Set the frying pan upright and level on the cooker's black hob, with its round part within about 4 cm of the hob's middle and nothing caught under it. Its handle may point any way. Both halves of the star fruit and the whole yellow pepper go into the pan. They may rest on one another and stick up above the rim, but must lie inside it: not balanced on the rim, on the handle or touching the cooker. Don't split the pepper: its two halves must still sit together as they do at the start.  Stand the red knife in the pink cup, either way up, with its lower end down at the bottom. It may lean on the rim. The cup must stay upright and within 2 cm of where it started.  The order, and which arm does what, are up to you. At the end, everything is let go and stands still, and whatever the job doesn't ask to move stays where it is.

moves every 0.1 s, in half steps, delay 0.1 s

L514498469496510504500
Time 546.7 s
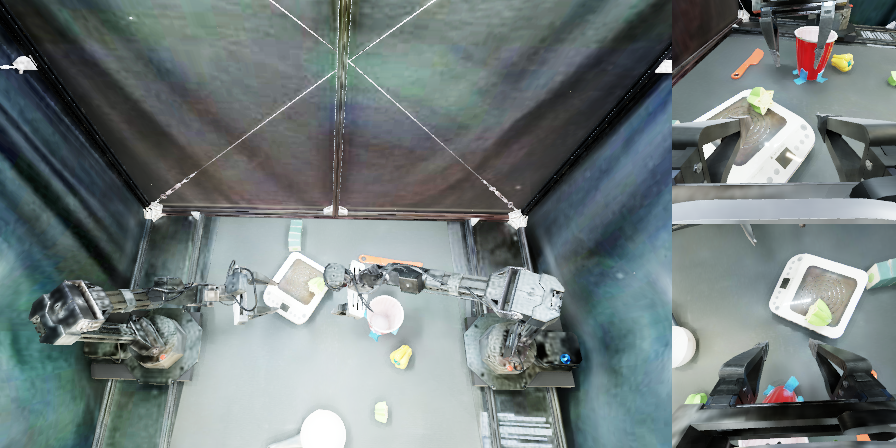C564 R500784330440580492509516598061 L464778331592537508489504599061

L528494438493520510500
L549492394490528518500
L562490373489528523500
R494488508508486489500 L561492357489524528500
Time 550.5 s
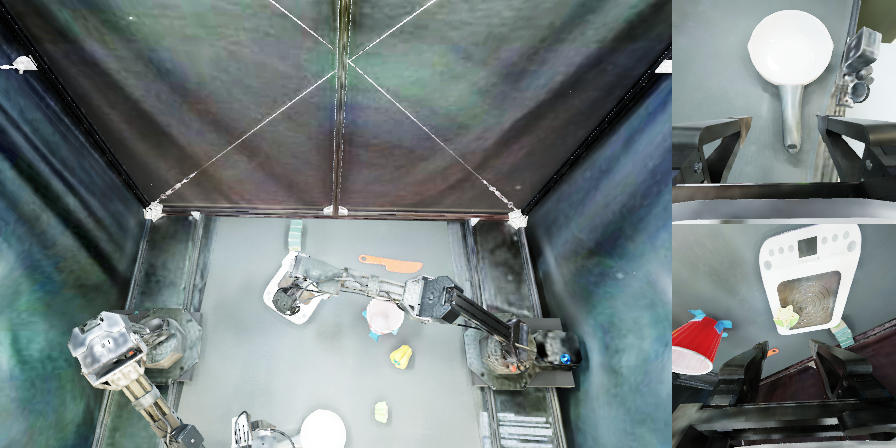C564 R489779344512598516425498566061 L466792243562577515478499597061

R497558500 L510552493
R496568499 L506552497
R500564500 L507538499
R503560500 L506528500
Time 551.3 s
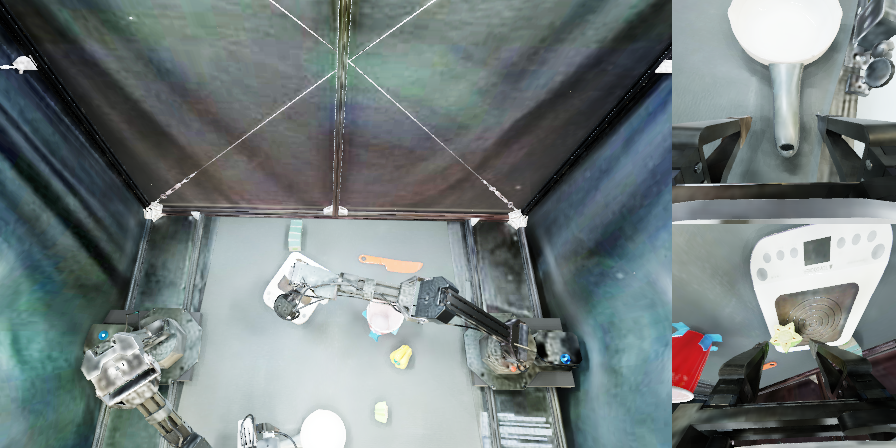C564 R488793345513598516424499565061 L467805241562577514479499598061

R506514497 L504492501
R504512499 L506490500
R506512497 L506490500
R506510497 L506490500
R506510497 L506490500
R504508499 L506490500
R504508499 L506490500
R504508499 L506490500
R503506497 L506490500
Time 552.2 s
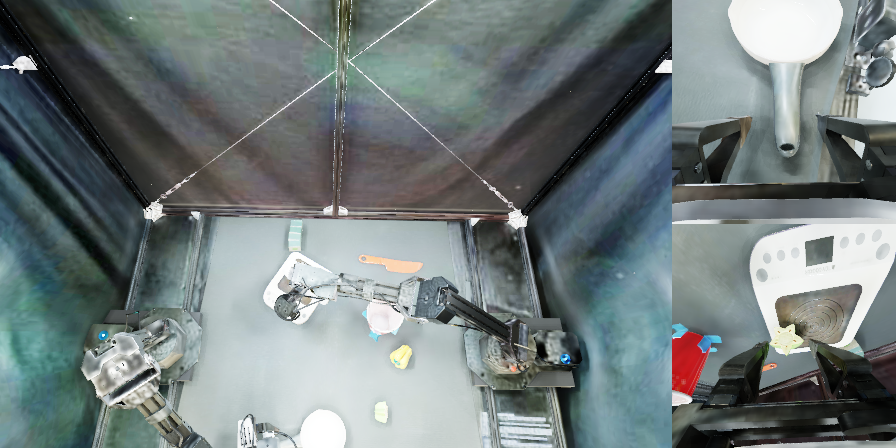C564 R488794345513598516424499565061 L467805241562577514479499598061

R503508497 L506490500
R503508497 L506490500
R504508499 L504490501
R504508499 L503492500
R503508497 L501494499
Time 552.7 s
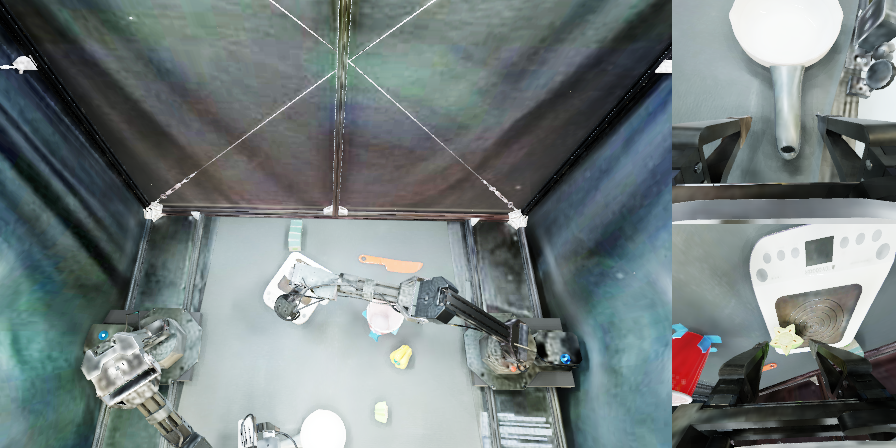C564 R488794345513598516424499565061 L467805242563577514479499598061

R504506499 L501496499
R504508499 L501494499
R504508499 L501494499
R504508499 L501496499
R504508499 L500494497
R504508499 L500494497
R504508499 L500494497
R503506497 L500494497
R504506499 L500496497
R503504497 L501496499
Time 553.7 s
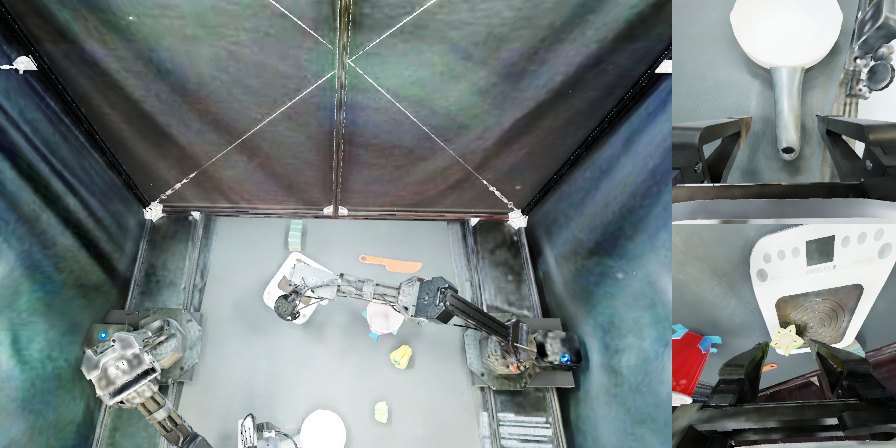C564 R488794345514598516424500565061 L467804242563576514479499598061

R503504497
R503504497
R503504497
R501504499
R501504499
R501504499
R501504499
R501504499
R501504499
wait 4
R499500499500500500460 L501498499500500500460
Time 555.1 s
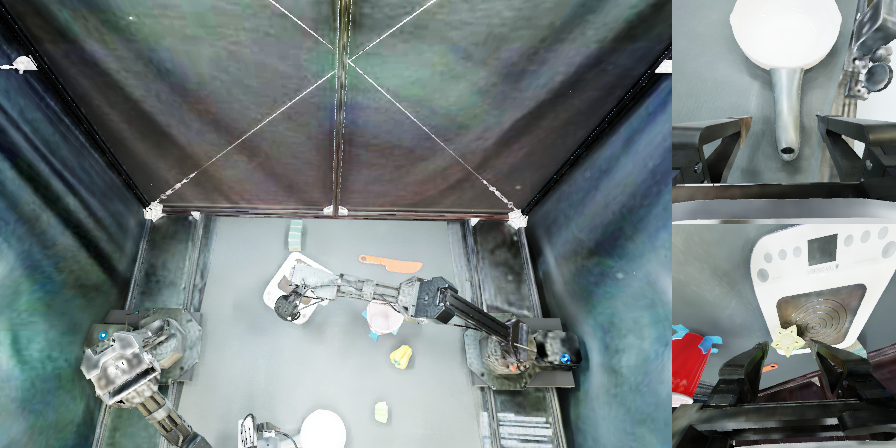C564 R488795345514598516424500565061 L467804242563576514479500598061

R500502500501500499460 L499500501500500500460
R500500503500502500460 L500500500500500500460
R499498501500500500460 L500500500500500500471
R500500503500500500460 L499500499500500500476
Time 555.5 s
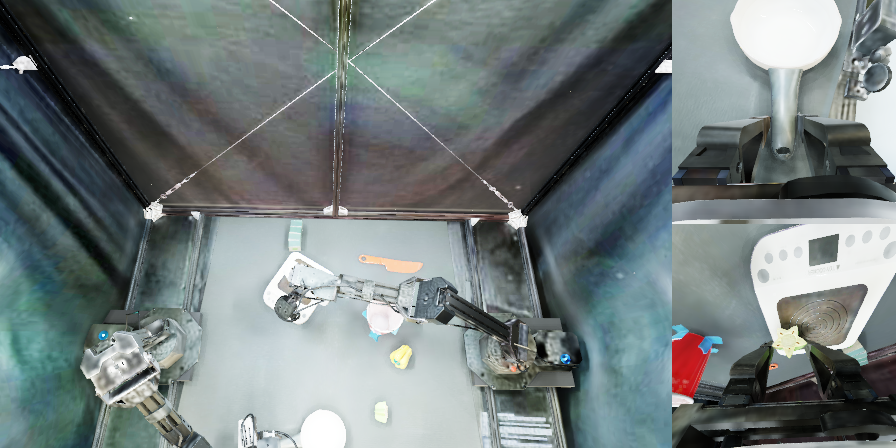C564 R489795344515598516424500565044 L467804242563576514479500598023

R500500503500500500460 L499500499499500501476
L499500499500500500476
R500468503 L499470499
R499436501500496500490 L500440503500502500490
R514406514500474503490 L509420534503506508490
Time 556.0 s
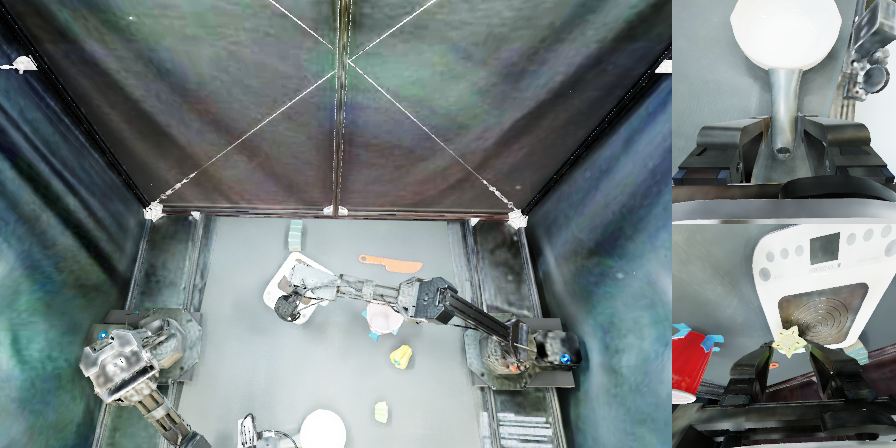C564 R489791344516597516422502563036 L467798242563577513481498598023

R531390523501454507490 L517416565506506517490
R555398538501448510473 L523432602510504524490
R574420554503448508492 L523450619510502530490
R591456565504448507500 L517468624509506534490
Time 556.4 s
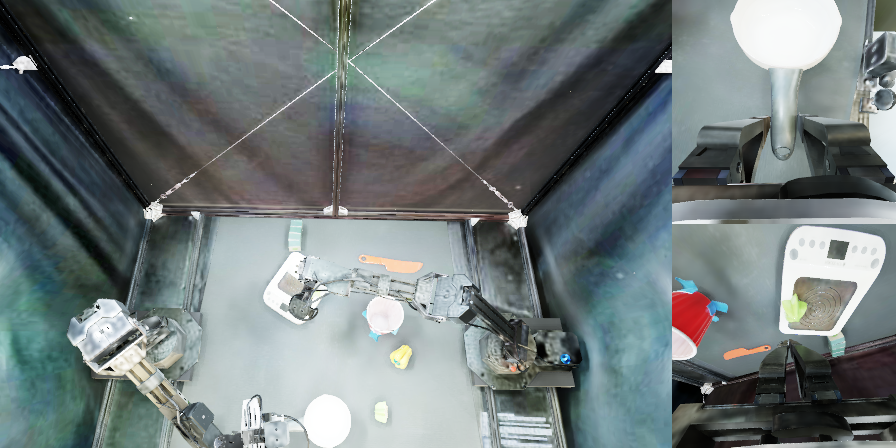C564 R496778347508598519407501537000 L471787257554583516487489599023

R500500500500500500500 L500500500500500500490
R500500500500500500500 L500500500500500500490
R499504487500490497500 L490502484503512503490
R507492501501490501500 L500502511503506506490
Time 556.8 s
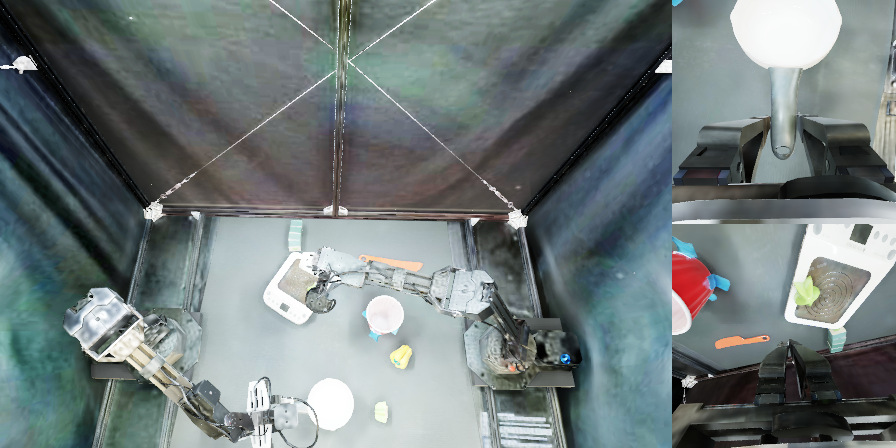C564 R500779349507598519404501528000 L471785262550585516490487599023

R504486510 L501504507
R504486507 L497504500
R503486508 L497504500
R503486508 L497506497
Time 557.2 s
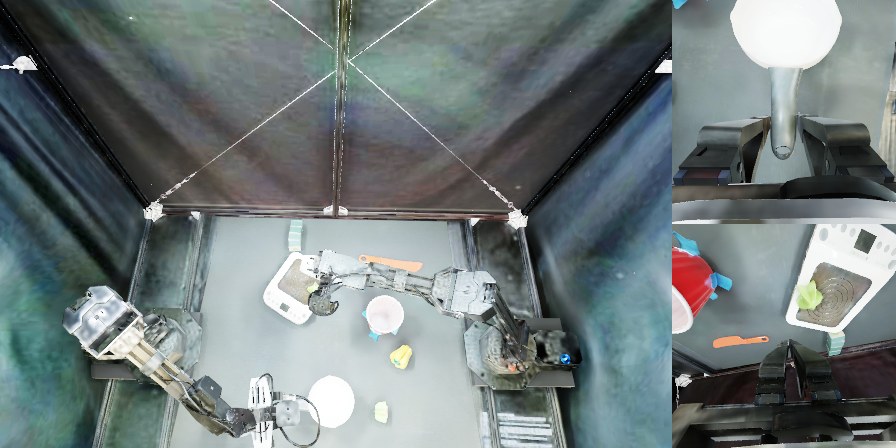C564 R500779349507598520404501528000 L471784264550585517489487599023

R503486508 L499506499
R503486508 L499506499
R476486487487482504540 L497506500
R446486466473462504540 L497506500
R432500458467458504540 L497506500
R436518456466460503531 L499506499
R460514475479476501518 L499506499
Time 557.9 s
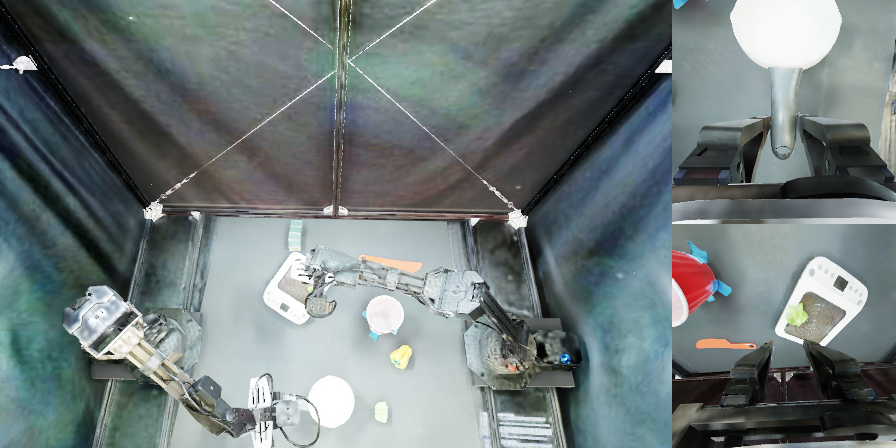C564 R490779341503600503400502503054 L471784264550585517489487599023

R482502493490490501507 L499504499
R493496501 L497506500
R496494504 L497506500
R497496506 L499504499
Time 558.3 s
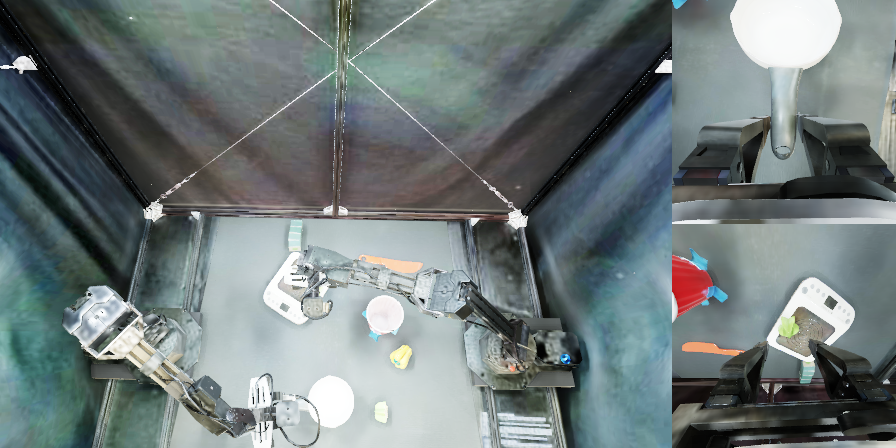C564 R488780340503600499400503499061 L471784264550585517489487599023

R497494506 L499506499
R497496506 L499506499
R499496504 L499504499
R499496504 L499504499
R497494506 L499506499
R497494506 L499504499
R497496506 L500504497
R499496504 L499504499
R499494504 L497504497
R499496504 L499506499
R499496504 L499504499
R499494504 L499506499
R499496504 L499506499
R500496506 L499506499
R497522506500498503500 L499504499
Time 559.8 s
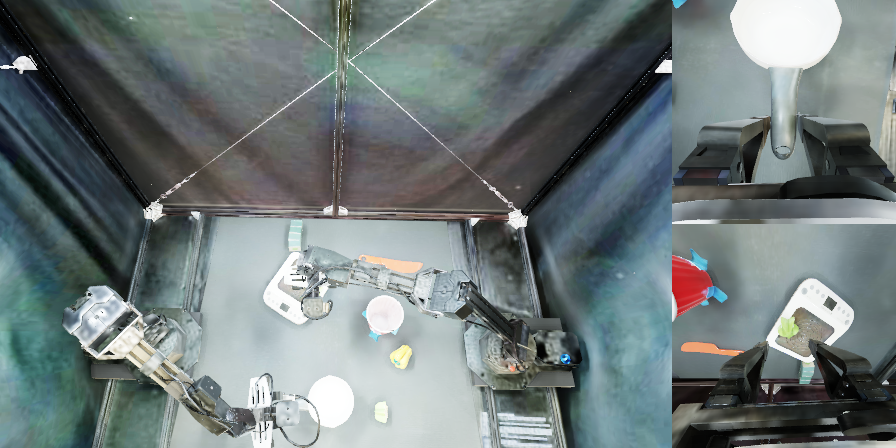C564 R488780340503600499400503499061 L471784264550585517489487599023

R494550506500494503500 L499506499
R500568506 L499504499
R503574503
R506568500 L499504499
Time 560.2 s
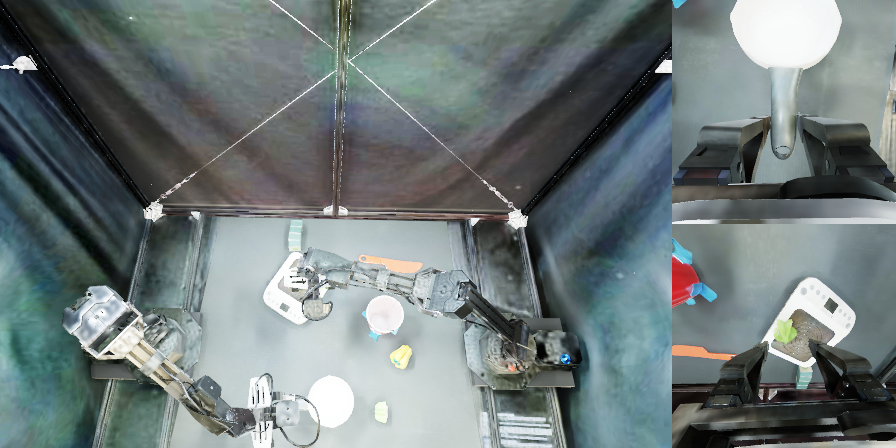C564 R487789340500600499400500496061 L471784264550585517489487599023

R506562500 L499504499
R507548501
R507540501 L499504499
R508528500 L499504499
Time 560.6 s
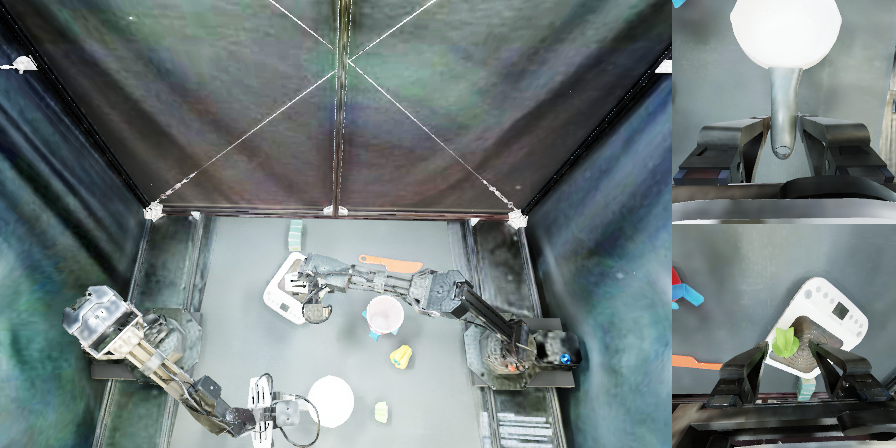C564 R487796340500600499400500496061 L471785264550585517490487599023

R508520500
R508514500
R507512501
R506512500
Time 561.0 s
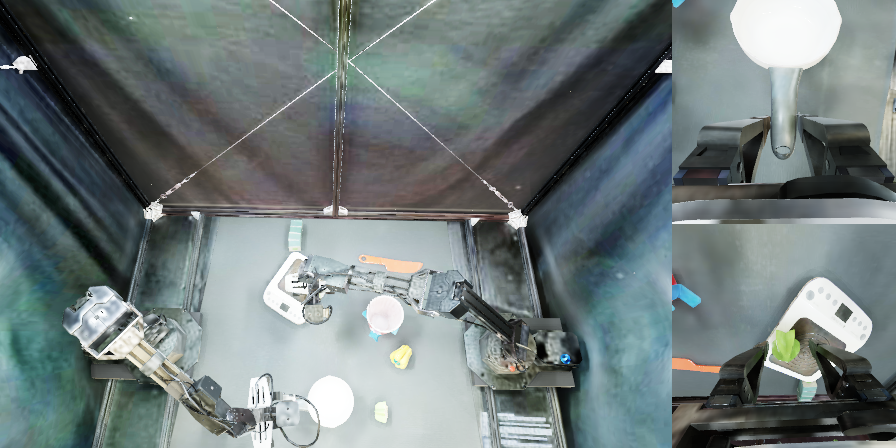C564 R487797340500600499400500496061 L471785264549585517490487599023

R508512500
R506508500
R506510500
R507508501
R506508500
R507508501
R507508501
R506508500
R506508500
R506508500
R506508500
R510512496
R514520491
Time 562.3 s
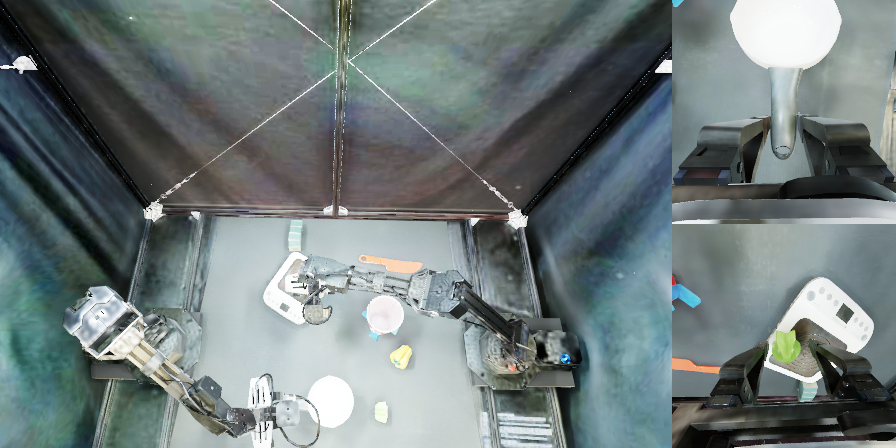C564 R487798340501600499400501496061 L471785264549585517490487599023

R511514494500500497460
R504502496500500500460
R506500497501500499460
R504500496500500500472
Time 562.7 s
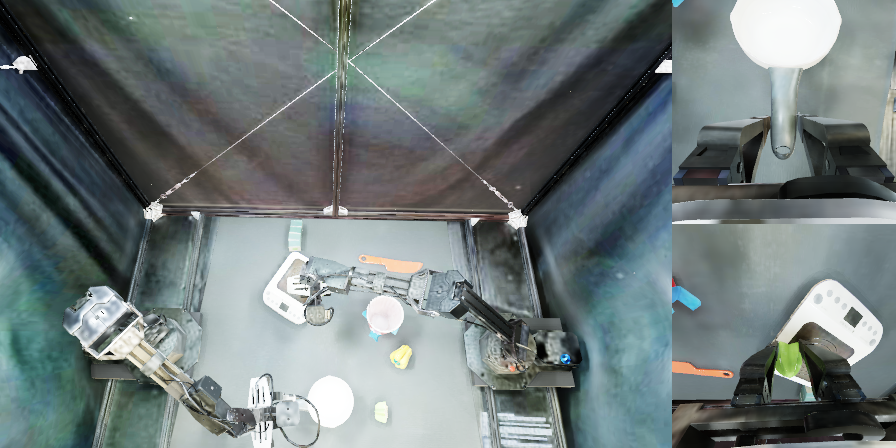C564 R488799340501600499400501496029 L471785264549585517490487599023

R504500496501500499472
R503500494501500499472
R504500496
R503500494
R503500494
R503500497
R503500497
R503500494
R503500494
hold
R503500494
R504500496
R503500497
R503500497
R501500496
R504466496 L496488527499502499490
R504434496 L489478554499504499490
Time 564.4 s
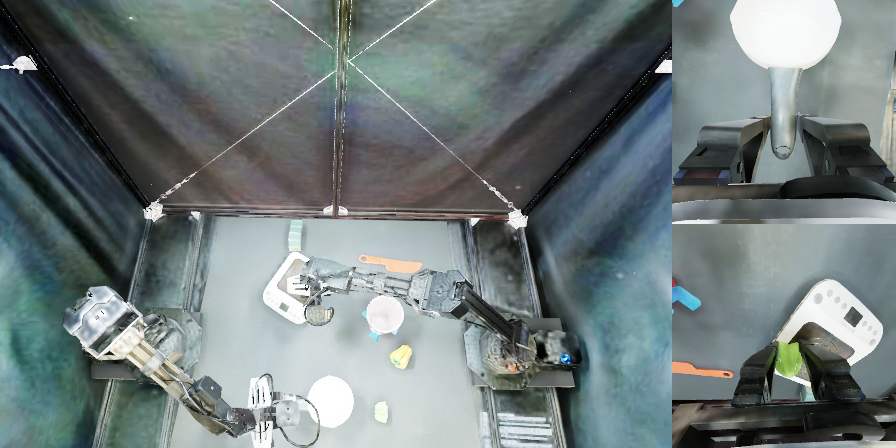C564 R489799340502600499400502496029 L471785264549585516491486599023

R501382499501496507490 L485470589496508496490
R499342501504494516490 L480472613494508494490
R509334508506494520490 L478480624492510494490
R521342513507494518490 L475486627492510494490
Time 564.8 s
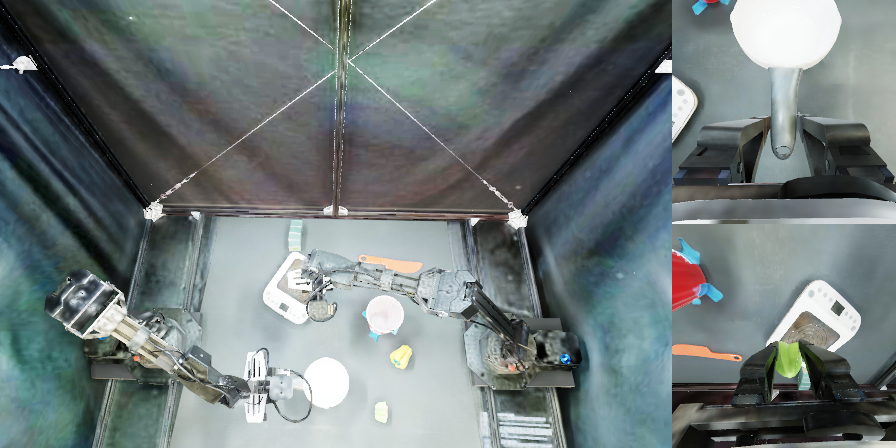C564 R490779339498600500400498493029 L467780282552585511499488599023

R537396528506496517490 L476494617492510494490
R545448534504496513490 L476496609492508494490
R534484525501500507490 L480500591492506494490
R517492514 L483500582490504493490
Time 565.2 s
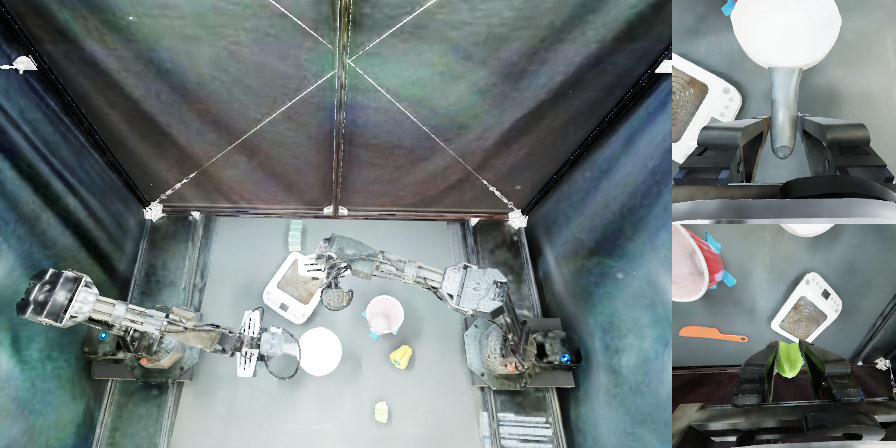C564 R496766344490599503401490491029 L463779302555584504508490599023

R504494501 L486502574490504496490
R501496499 L487502572490502496490
R500494497 L487502572489502494490
R501492499 L486504574489502494490
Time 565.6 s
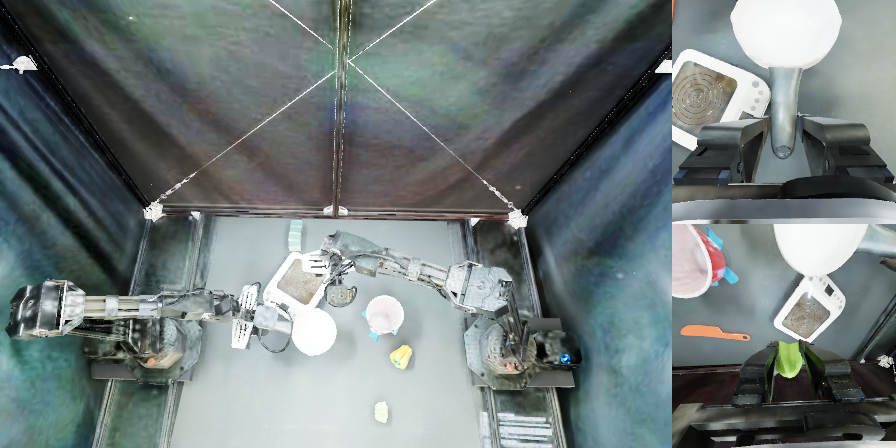C564 R496767345490599502401490491029 L460779315557582498516491598023

R501494499 L483508588487502496490
R500494497 L482510598487504496490
R501492496 L482510612486506494490
R501496496 L483510619486508492490
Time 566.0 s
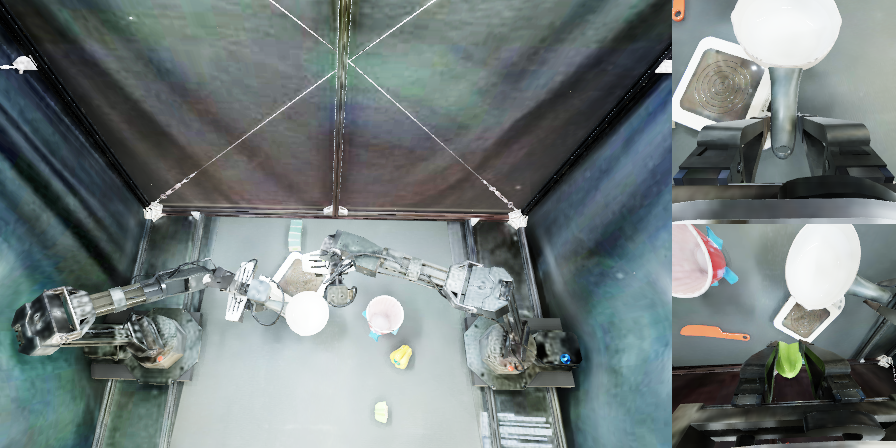C564 R496766345490599502401490491029 L455782332557582491523495597023

L485514617487506490490
L486518613489506492490
L489524596490506493490
L492530582493506493490
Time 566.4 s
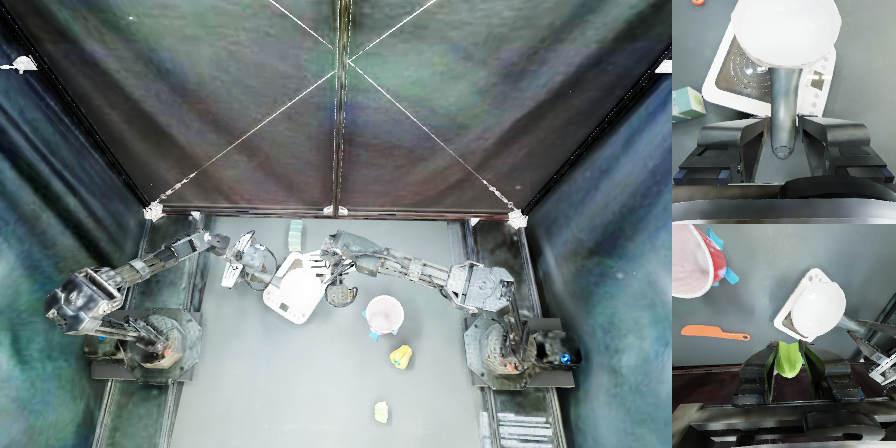C564 R497766345490599502401490491029 L451786351558580482530500596023

L497538554496502493490
L501542533
L504536516
L506528508
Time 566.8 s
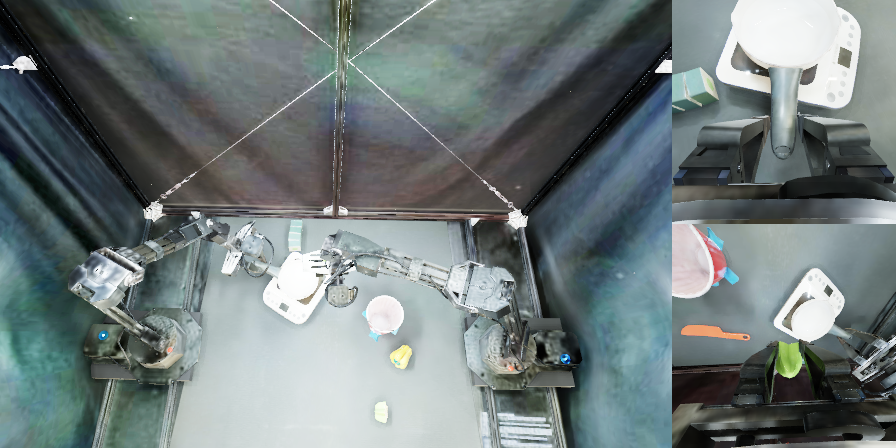C564 R497766345490599502401490491029 L450794358559578480532500595023

L503514506
L500508503
hold
hold
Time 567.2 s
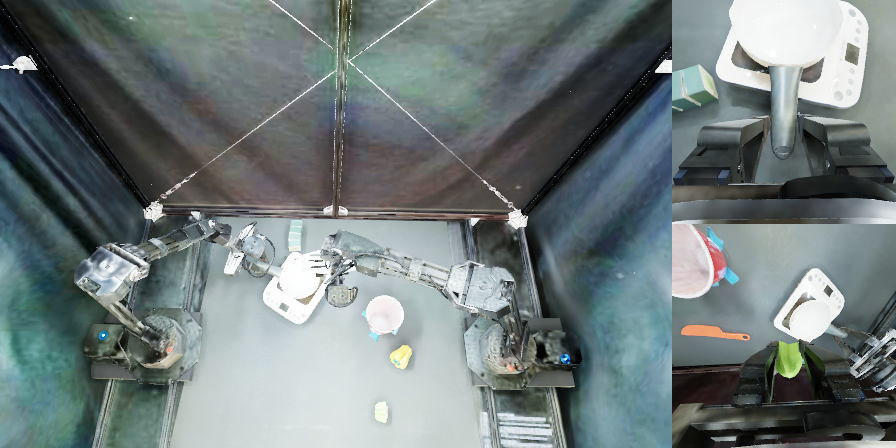C564 R497766345490599502401490491029 L450795358560578480532500595023

hold
R477486509 L499502499497498500522
R456474516 L500502500497500500522
R435488520501500501490 L494468503497500500518
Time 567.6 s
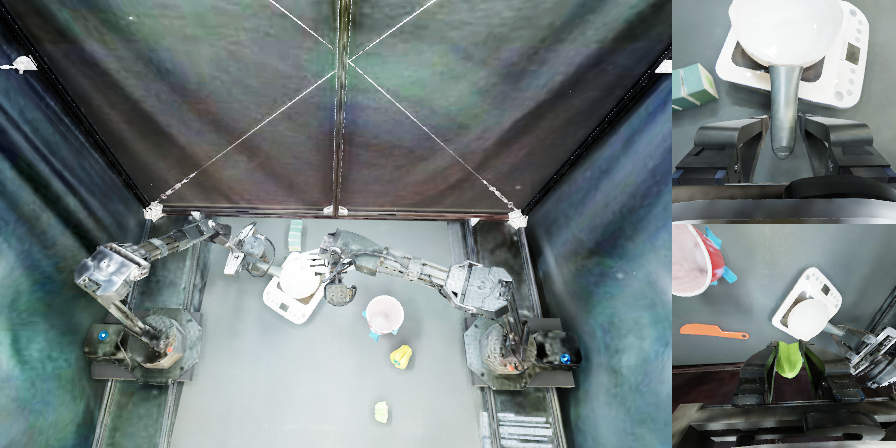C564 R493763346489599503401489491029 L450796358560578480531500595041

R427506523 L487432504
R435524517501498504490 L476390501
R451534510503498508490 L465370496
R453556507503500508490 L433396482
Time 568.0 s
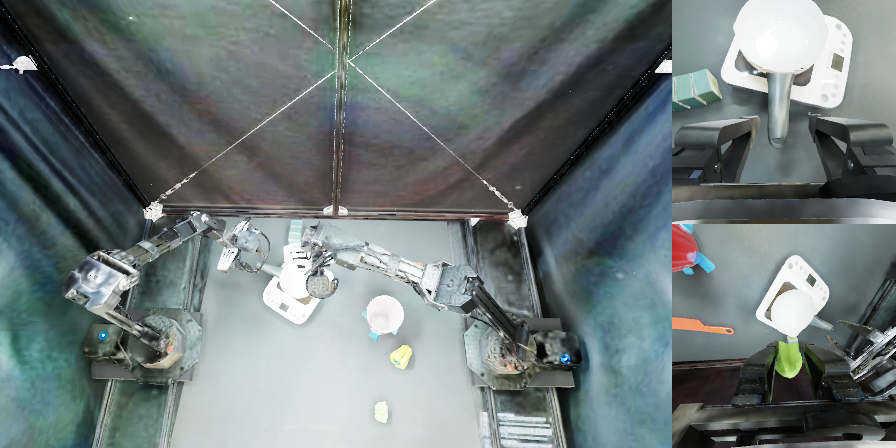C564 R482766350485599504401486491029 L444780357559578479531502595043

R452578509 L407428472
R463590503500500497490 L407476472
R473580499499498493490 L419508470
R482580499 L455514477
